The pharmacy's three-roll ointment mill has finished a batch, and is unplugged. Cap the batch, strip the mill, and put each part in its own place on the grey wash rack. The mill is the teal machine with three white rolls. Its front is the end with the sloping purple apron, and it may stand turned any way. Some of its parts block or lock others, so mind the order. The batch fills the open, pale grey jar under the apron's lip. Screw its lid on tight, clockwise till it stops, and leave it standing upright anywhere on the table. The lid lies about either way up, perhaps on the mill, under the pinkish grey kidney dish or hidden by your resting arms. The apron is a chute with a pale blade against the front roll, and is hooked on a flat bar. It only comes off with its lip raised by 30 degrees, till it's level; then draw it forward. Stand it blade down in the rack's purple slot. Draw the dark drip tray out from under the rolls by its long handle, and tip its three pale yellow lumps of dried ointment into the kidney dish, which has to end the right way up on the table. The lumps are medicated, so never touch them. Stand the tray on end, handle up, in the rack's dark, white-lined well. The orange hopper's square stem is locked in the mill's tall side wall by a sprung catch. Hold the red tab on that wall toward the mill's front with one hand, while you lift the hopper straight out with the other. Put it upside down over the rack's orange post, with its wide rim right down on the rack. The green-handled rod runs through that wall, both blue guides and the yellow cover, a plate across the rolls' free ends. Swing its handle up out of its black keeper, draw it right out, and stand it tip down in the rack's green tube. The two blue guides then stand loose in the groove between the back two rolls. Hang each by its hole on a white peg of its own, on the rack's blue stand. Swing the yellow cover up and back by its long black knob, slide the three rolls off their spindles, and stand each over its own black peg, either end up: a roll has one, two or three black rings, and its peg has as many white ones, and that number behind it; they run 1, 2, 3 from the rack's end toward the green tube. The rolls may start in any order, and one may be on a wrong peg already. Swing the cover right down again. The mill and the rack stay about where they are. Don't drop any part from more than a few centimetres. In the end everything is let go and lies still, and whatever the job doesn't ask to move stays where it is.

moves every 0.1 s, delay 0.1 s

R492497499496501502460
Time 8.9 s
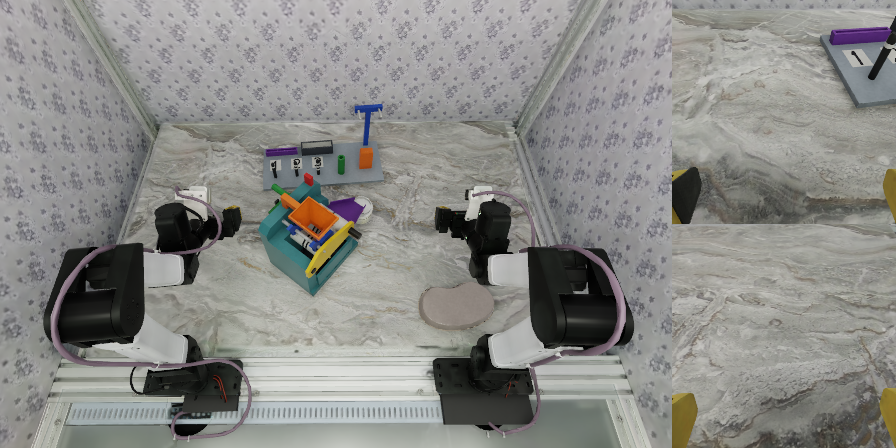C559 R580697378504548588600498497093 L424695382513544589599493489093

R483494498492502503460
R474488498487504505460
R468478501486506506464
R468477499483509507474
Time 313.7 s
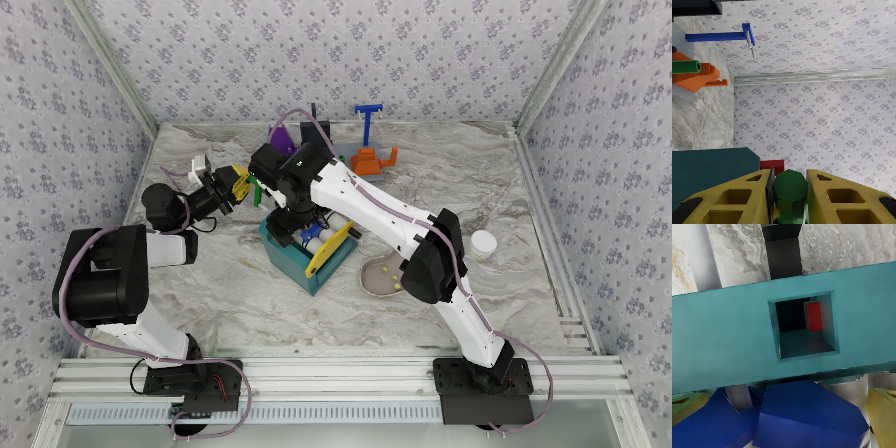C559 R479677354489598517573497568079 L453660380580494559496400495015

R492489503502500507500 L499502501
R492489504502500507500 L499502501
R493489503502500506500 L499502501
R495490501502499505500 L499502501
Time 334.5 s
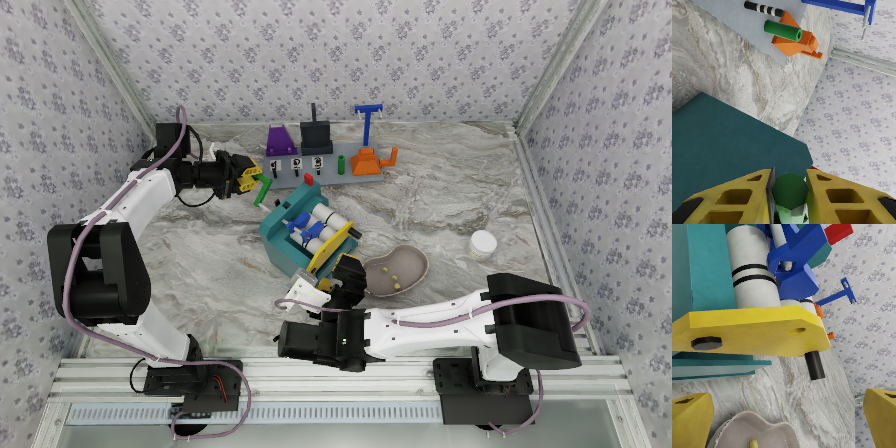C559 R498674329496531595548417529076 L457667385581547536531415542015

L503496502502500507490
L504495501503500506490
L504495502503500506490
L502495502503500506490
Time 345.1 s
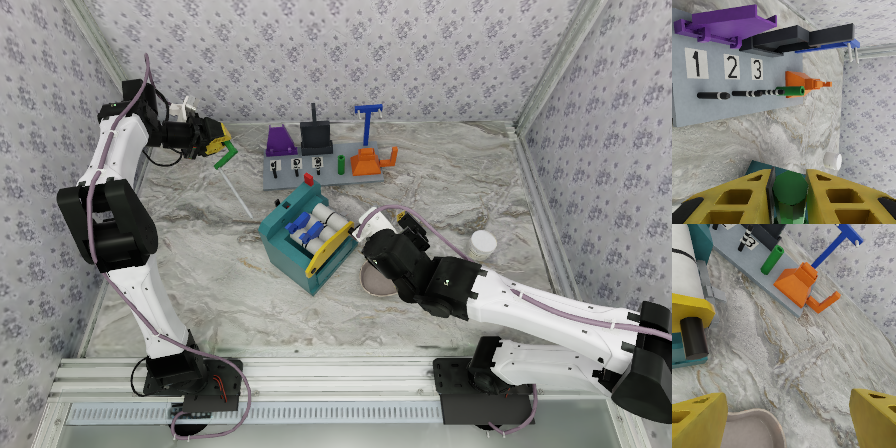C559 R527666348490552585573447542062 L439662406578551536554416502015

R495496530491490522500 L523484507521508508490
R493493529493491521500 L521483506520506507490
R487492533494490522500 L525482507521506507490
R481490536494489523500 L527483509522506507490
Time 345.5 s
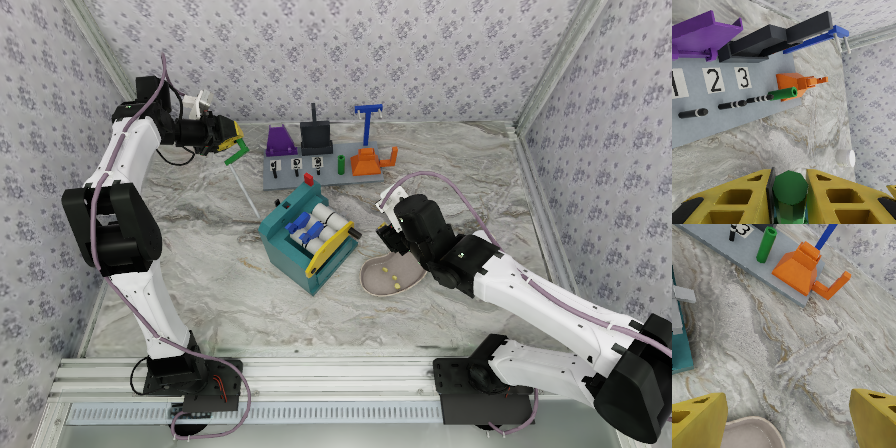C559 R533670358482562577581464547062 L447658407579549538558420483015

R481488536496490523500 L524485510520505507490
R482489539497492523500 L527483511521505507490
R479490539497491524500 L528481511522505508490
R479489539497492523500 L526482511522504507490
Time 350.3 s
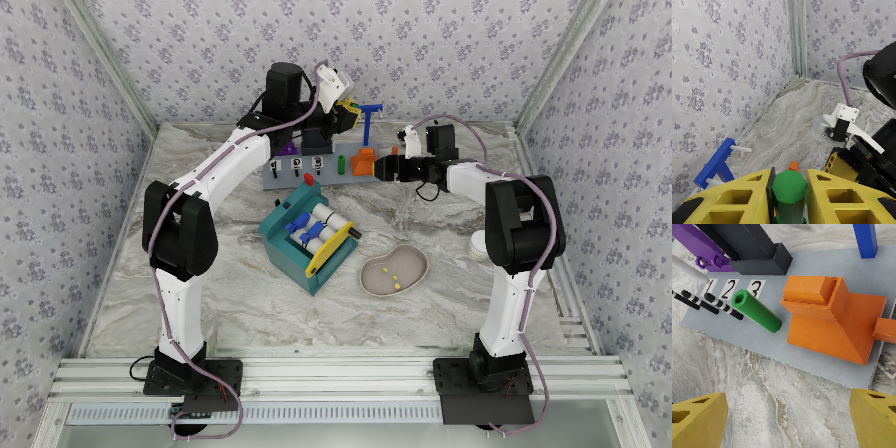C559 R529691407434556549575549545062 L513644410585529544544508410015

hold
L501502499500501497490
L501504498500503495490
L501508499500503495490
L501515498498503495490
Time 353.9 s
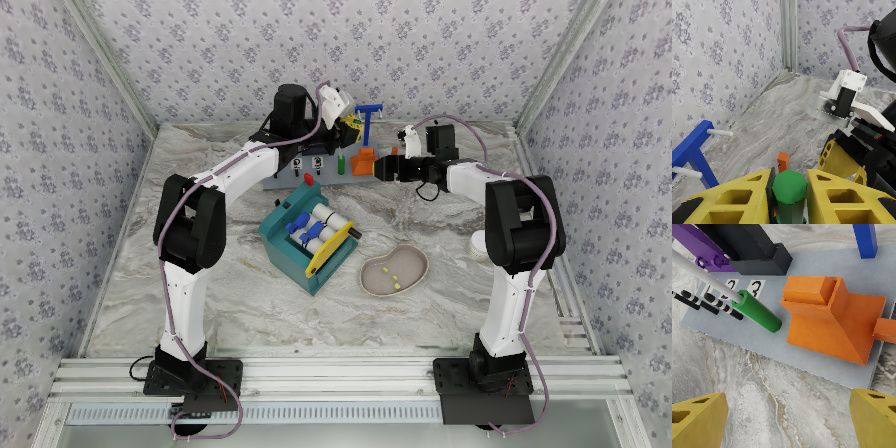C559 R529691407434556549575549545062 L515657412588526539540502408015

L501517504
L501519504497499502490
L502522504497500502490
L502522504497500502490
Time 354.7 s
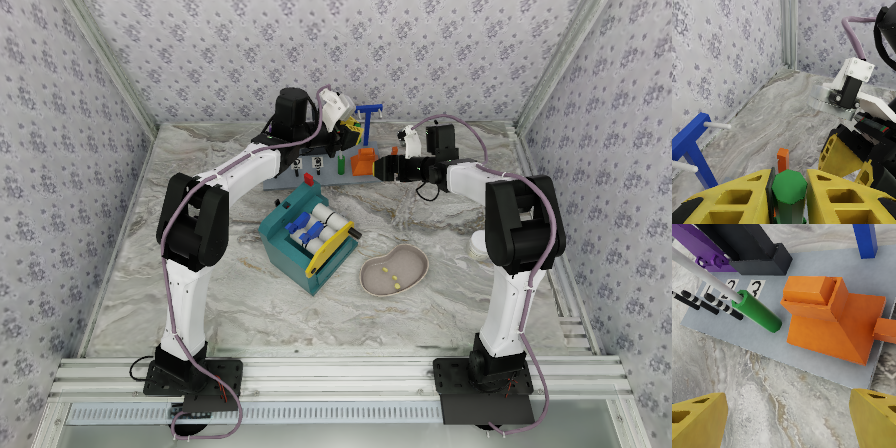C559 R529691407434556549575549545062 L516662413588527538540500408015

L500508501
L500504501
L500503501
L500503500
L500503500
L500503500
L500502500
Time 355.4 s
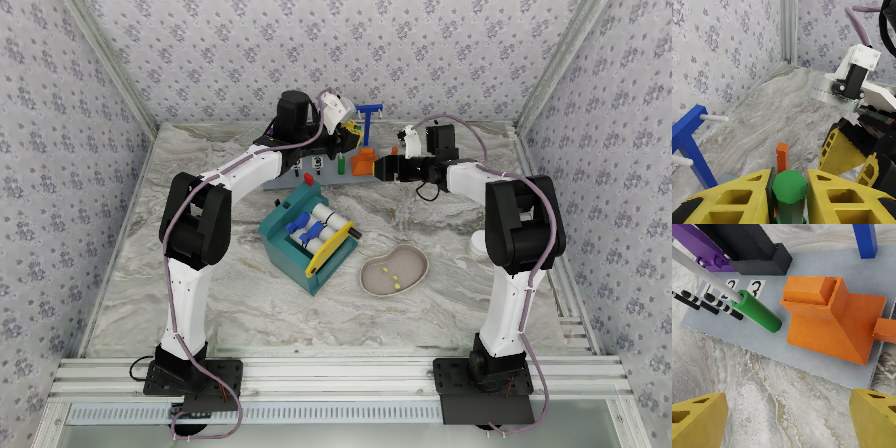C559 R529691407434556549575549545062 L516663413588527538540500408015

hold
hold
hold
hold
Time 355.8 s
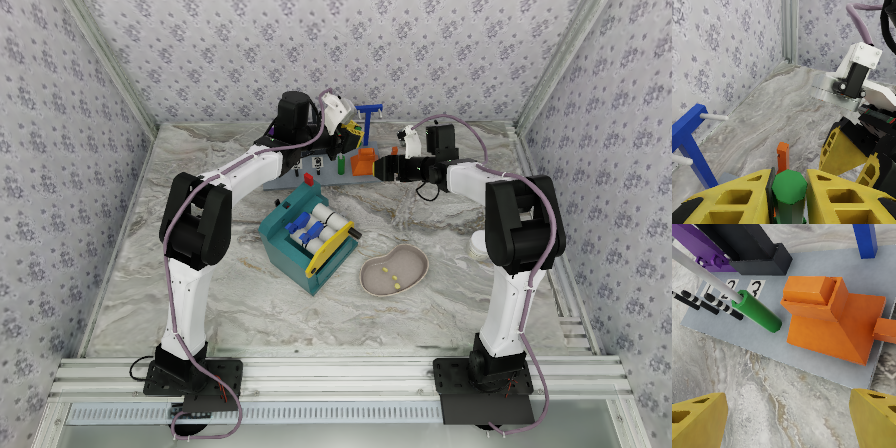C559 R529691407434556549575549545062 L516663413588528539540500408015

L499501500499500501526
L499501500499500501526
L500500500499501500521
L500499498
L501498498
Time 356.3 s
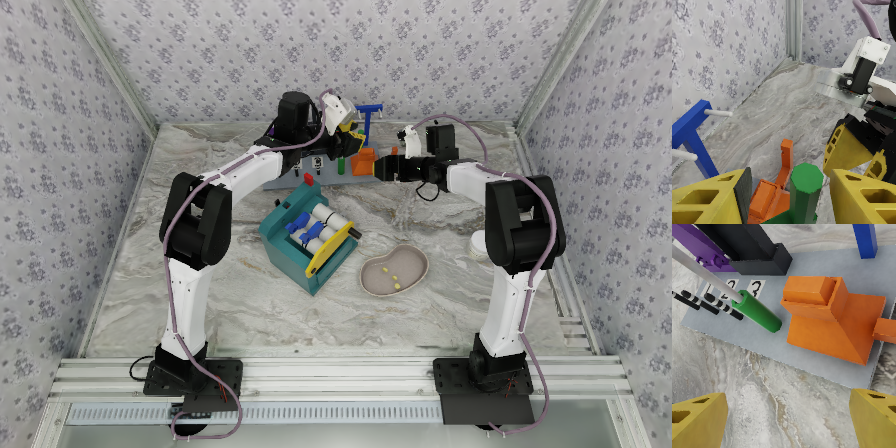C559 R529691407434556549575549545062 L516664413587529540542501409039

L501498498
L493491495
L486484492
L477475488
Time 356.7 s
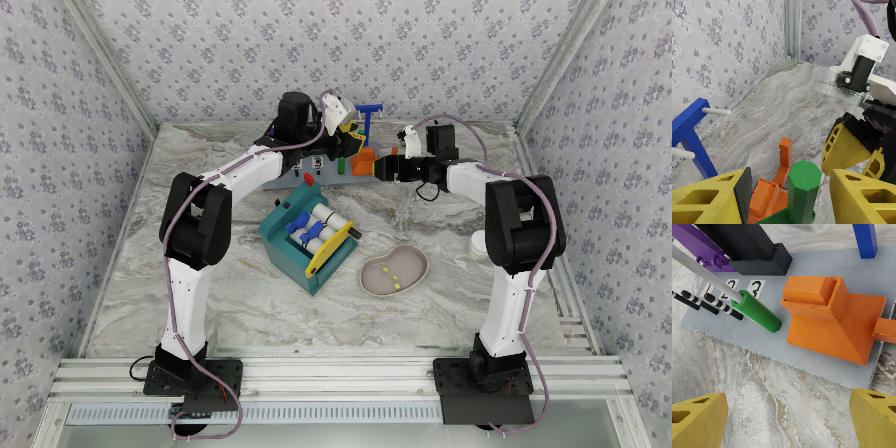C559 R529691407434556549575549545062 L515665413587529539541500409039

L471465484
L475447475502499500482
L481433467504498501482
L486439458504496502491
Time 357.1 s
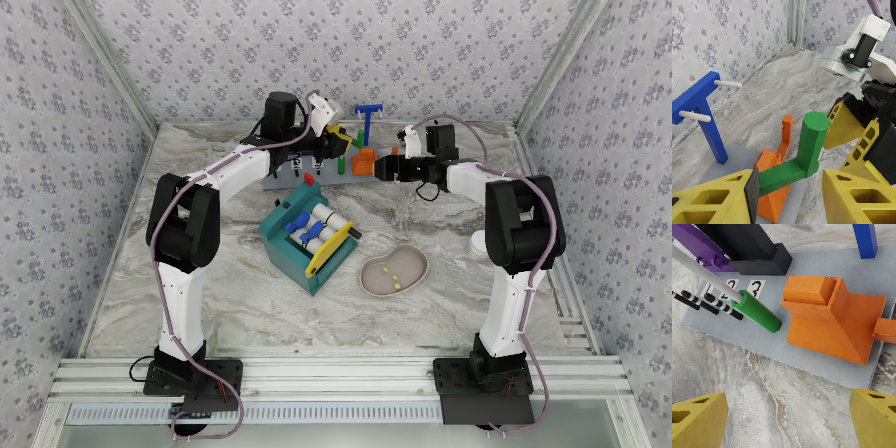C559 R529691407434556549575549545062 L507661409586533539543496410022

L485453454503492504500
L486470454501491505500
L489482453499491505500
L488485454499490504500
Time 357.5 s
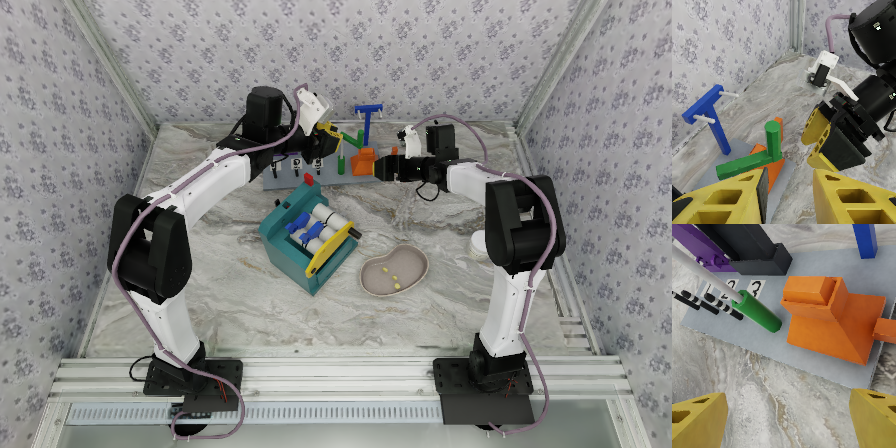C559 R529691407434556549575549545062 L502651396581537545549499413022

L486486455499490503500
L484485455500490502500
L484484456501490501500
L484487456500490500500
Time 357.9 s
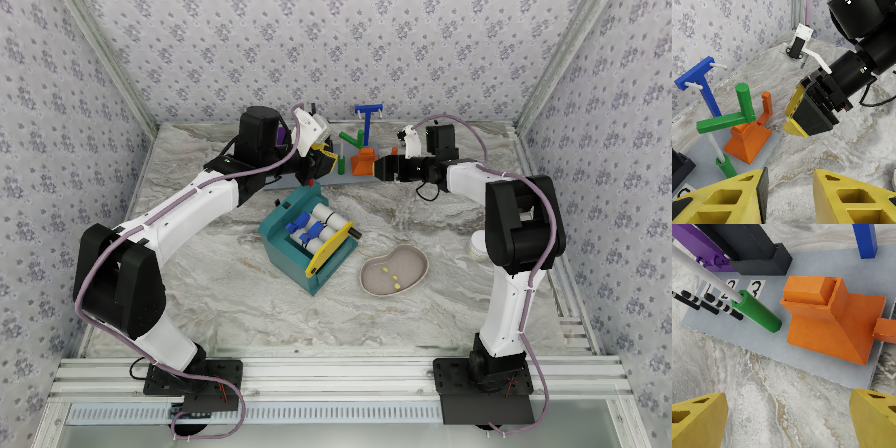C559 R529691407434556549575549545062 L497652382575543550555499417022

L484488456500490500500
L483490456499490500500
L482491457499490499500
L480493457499490499500
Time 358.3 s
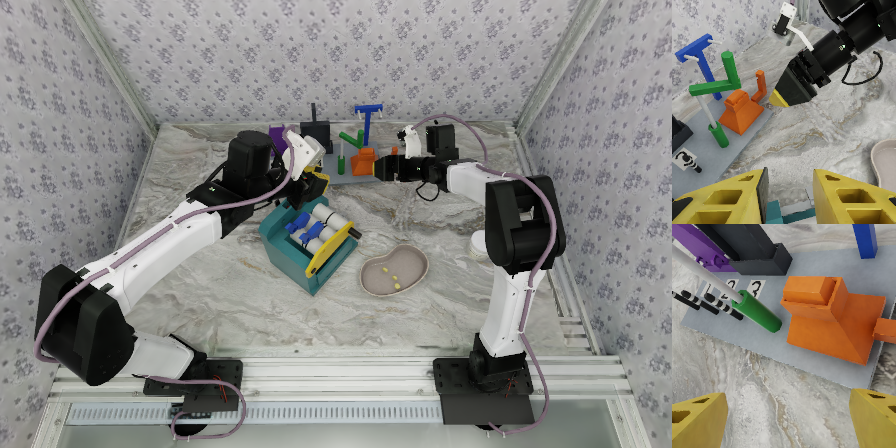C559 R529691407434556549575549545062 L493652369571546554561499421022

L479495457499490499500
L479497458498490500500
L479499459498490500500
L477502460499490500500
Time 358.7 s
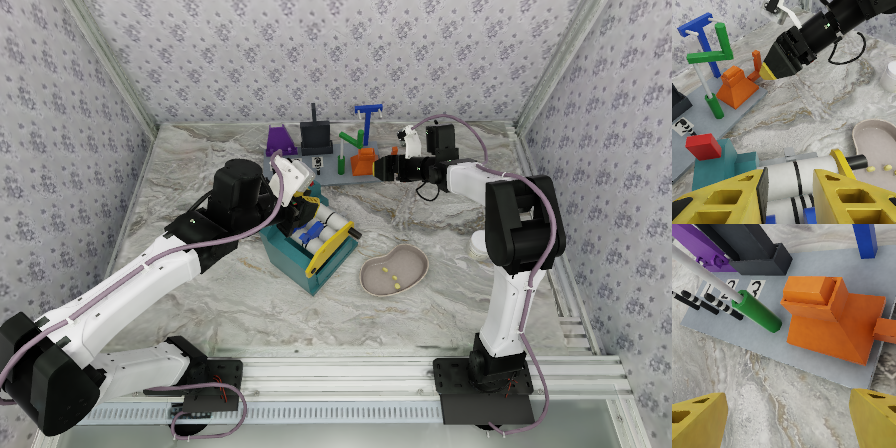C559 R529691407434556549575549545062 L488652355567548557566498425022

L476505461498490500500
L474508462499489500500
L475508466500489500500
L476509470500490501500
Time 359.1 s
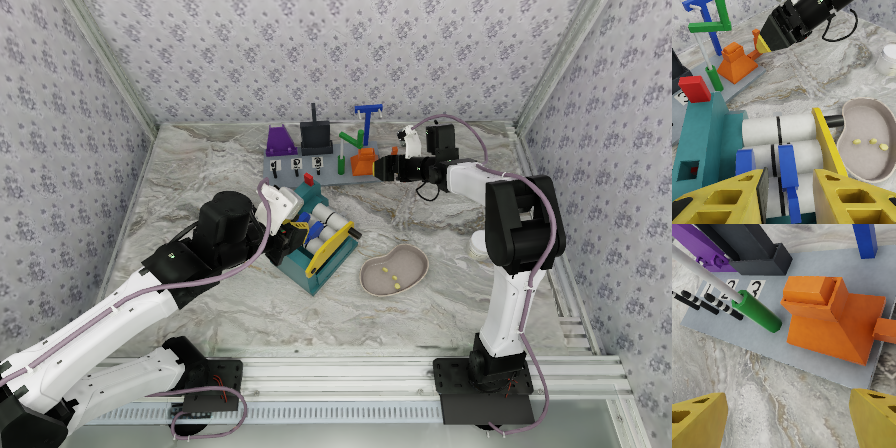C559 R529691407434556549575549545062 L482655342563550560570499428022

L481505481500491500500
L485506487500491500500
L488509489501492500500
L489509489501493500500
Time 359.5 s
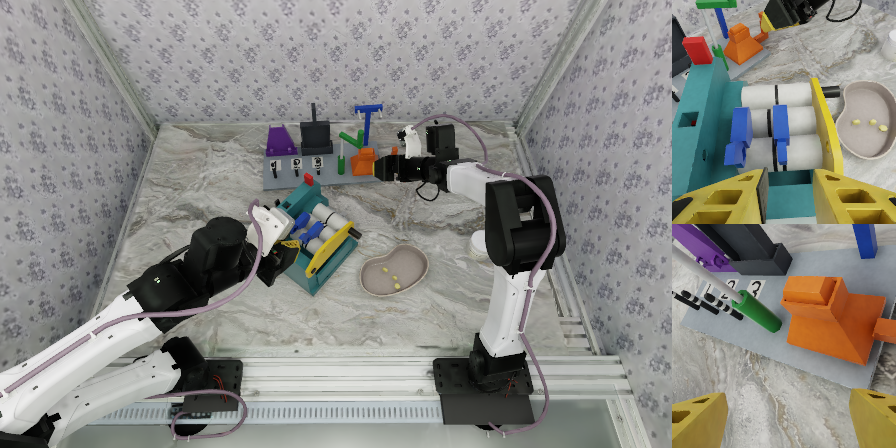C559 R529691407434556549575549545062 L478659336558552562573500432022

L489505492502493499500
L493500499502493497500
L497498503502494497500
L500497506502495496500
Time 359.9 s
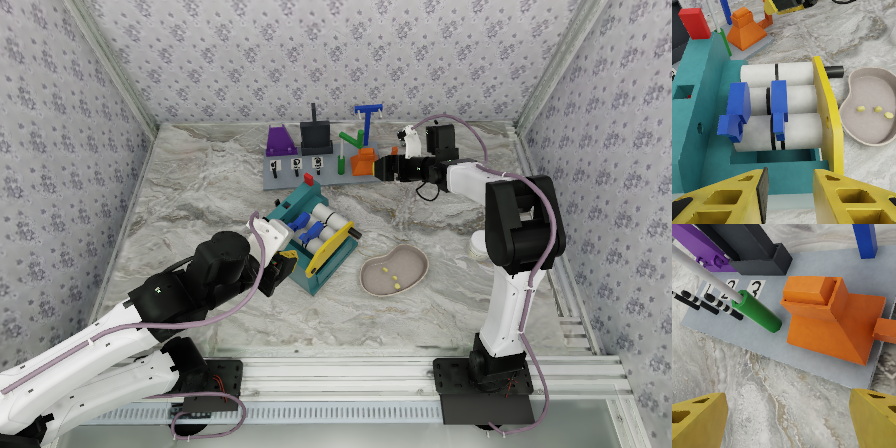C559 R529691407434556549575549545062 L477662334555554564575501434022

L502497508503496496500
L504496509503497495500
L504493509504497495500
L504488507505498494500
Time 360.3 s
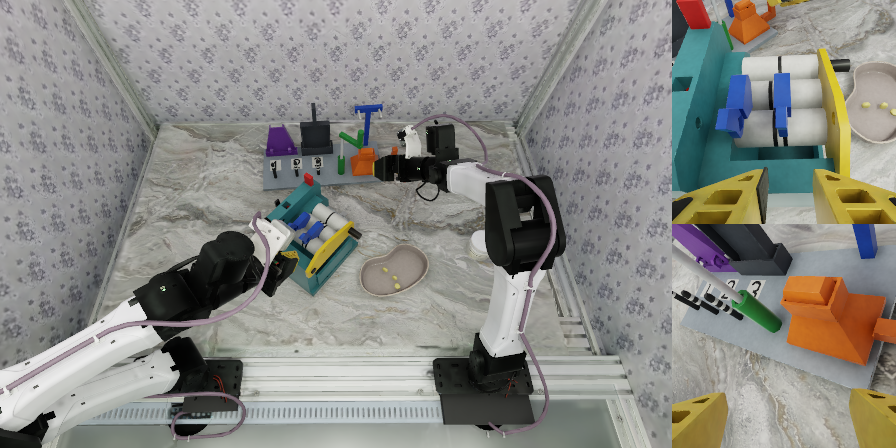C559 R529691407434556549575549545062 L477665335553556563576502435022

L503487506505498494500
L502485505505497493500
L501486505505497493500
L501486505505497493500
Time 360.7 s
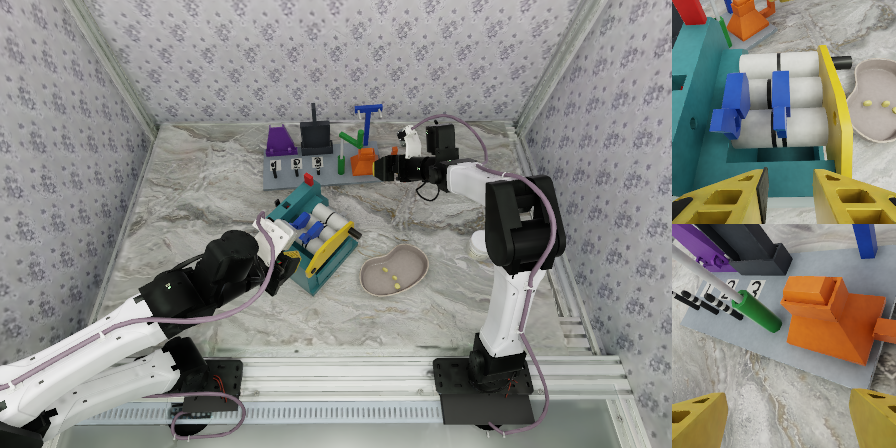C559 R529691407434556549575549545062 L478665335553556564576502435022

L501487504504498494500
L500489503503498495500
L500492502502499497500
L499496501
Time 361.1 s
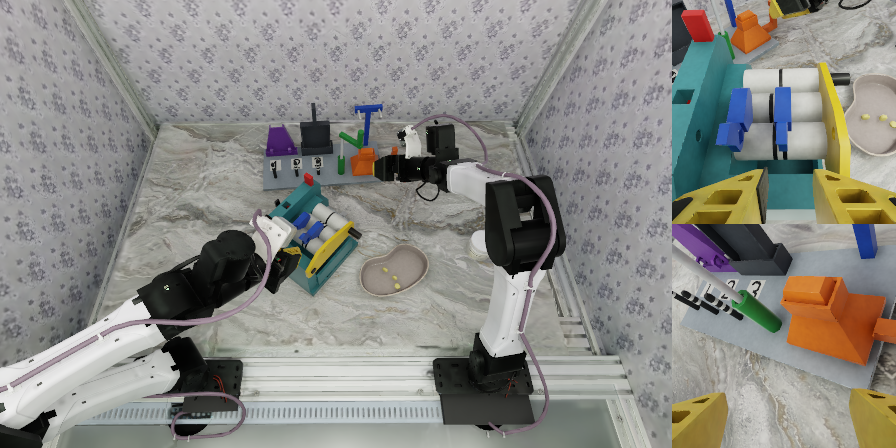C559 R529691407434556549575549545062 L478662336555551566577500436022

hold
hold
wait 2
L500503502
L502505505
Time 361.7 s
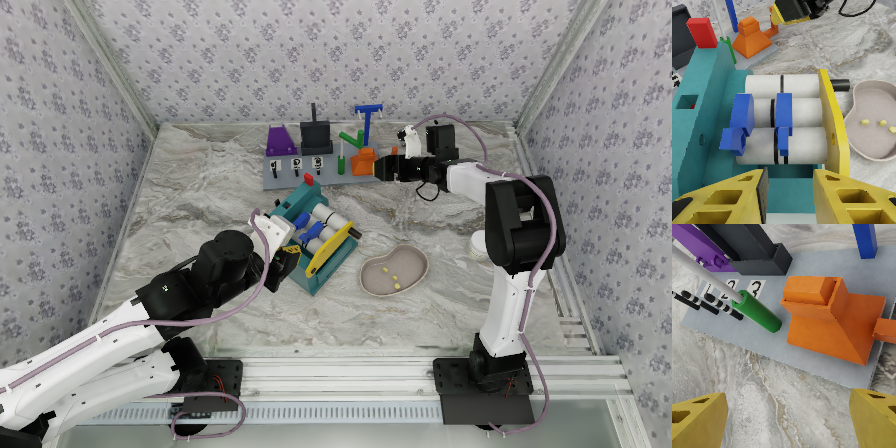C559 R529691407434556549575549545062 L478661337555550567577500436022

L504507507
L507508507500501501500
L508509507
L509508506
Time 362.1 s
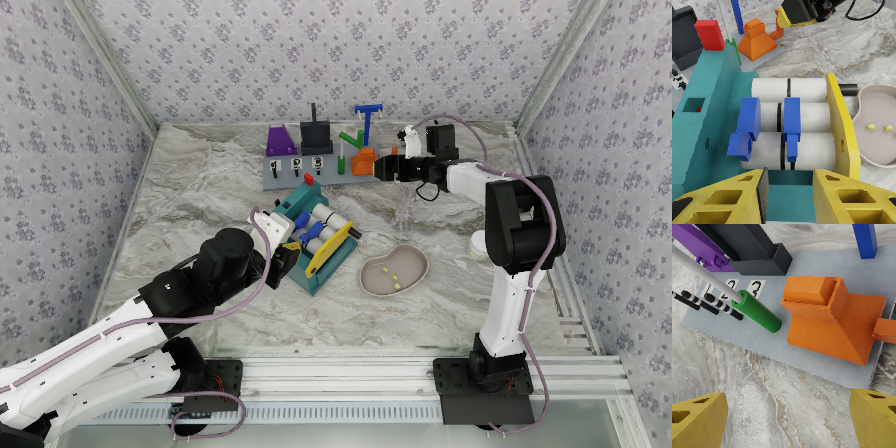C559 R529691407434556549575549545062 L478662339554550568578500438022

L509509507
L510507506
L510508507501503500500
L510508506501503500500
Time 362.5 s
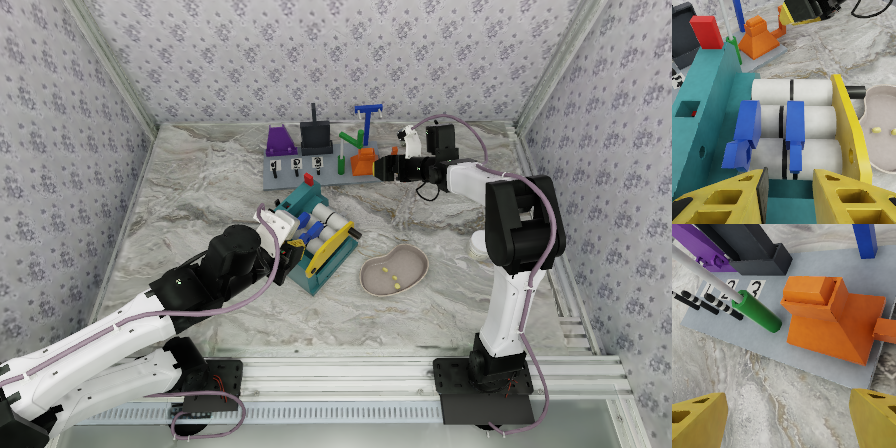C559 R529691407434556549575549545062 L480664342553550569579500439022

L508506504501504500500
L508505503501504501500
L509506504500504501500
L509507502500504501500
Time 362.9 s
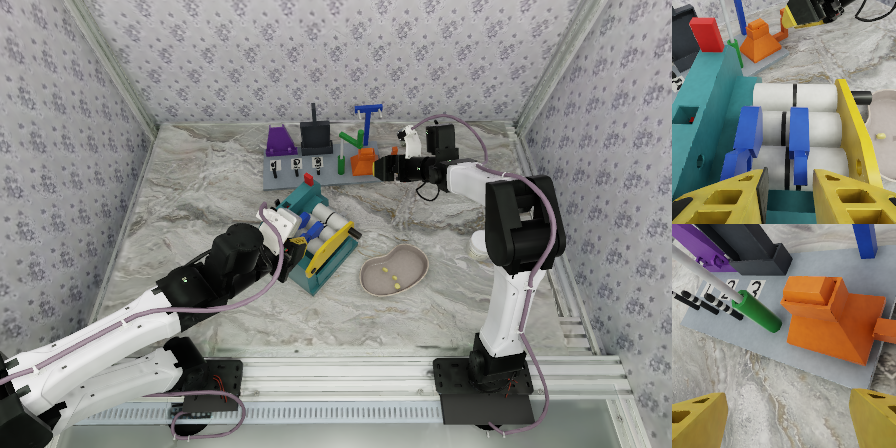C559 R529691407434556549575549545062 L481665343553548569579500439022

L509508503499504501500
L509507503500504501500
L508507502500504501500
L507506500500504502500
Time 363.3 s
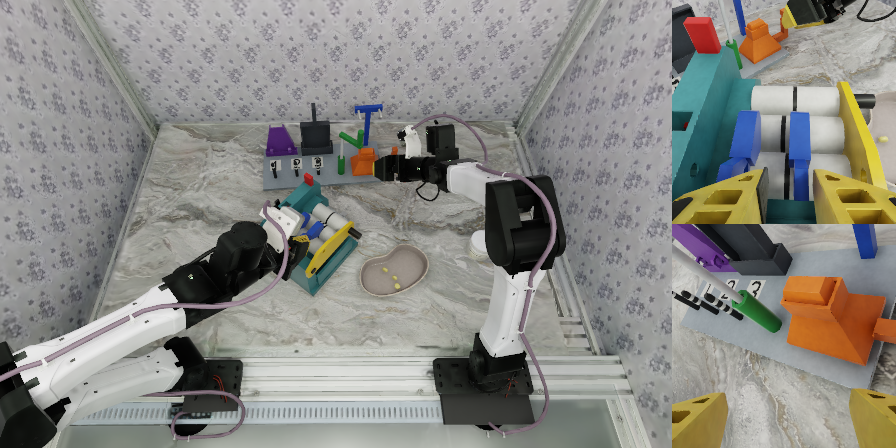C559 R529691407434556549575549545062 L482666345553548569580500439022

L506504499500504502500
L505504499499504502500
L505505498499504502500
L505504498499504501500
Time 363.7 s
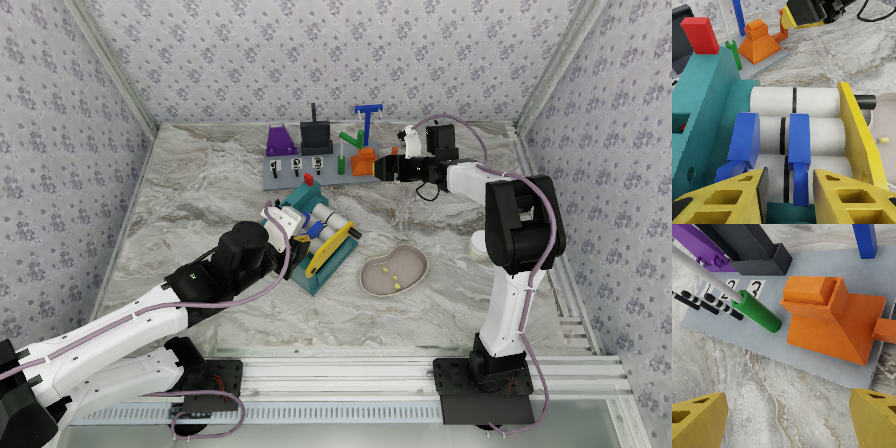C559 R529691407434556549575549545062 L482667345553549569579500439022

L505503498500504501500
L504501499
L502501500
hold
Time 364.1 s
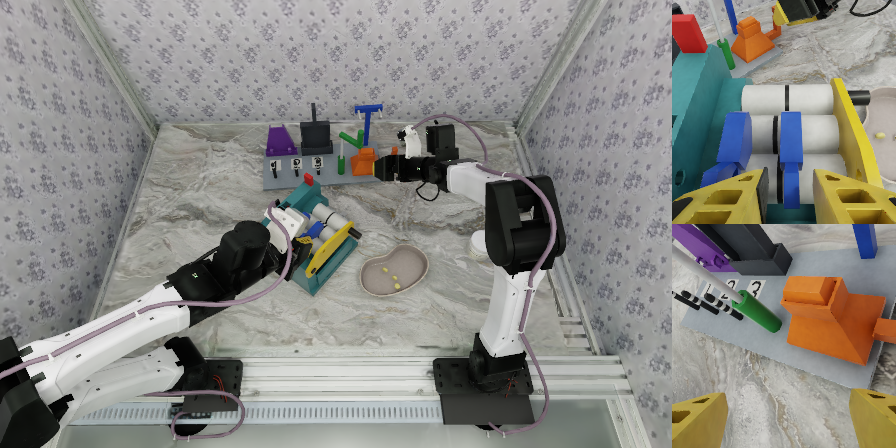C559 R529691407434556549575549545062 L483667344555549567577500436022

hold
hold
hold
hold
L499501500499499500478
